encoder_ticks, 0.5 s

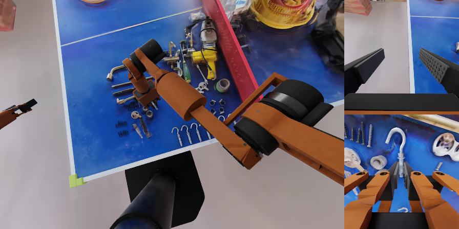R joints 131 -99 -118 -34 12 75 4, 417 -110 16, 0 0 -100, 34 -94 0, 9. L joints -79 -90 104 -101 16 46 -21, 534 384 147, 71 0 -71, 2 -100 2, 72. Torso joints 120. Base. Camera 194 -172 651, 23 -1 -97, -28 -96 -5
3542,920,704,1664,2188,2897,2090,9,1154,1025,3231,904,2228,2573,1810,72,120,0,0,2048

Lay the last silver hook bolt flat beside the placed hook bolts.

3534,925,705,1605,2187,2945,2093,6,1154,1025,3231,904,2228,2573,1810,72,120,0,0,2048
